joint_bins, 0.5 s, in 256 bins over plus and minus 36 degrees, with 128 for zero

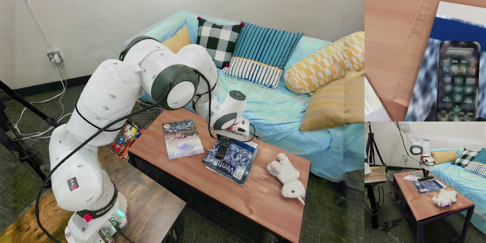R joints -27 38 5 -114 -1 154 10, 558 -233 540, 2 -3 -100, 20 -98 3, 42. Camera -65 -383 1369, 57 37 -73, 56 -83 1

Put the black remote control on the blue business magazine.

129 146 126 139 128 135 137 117
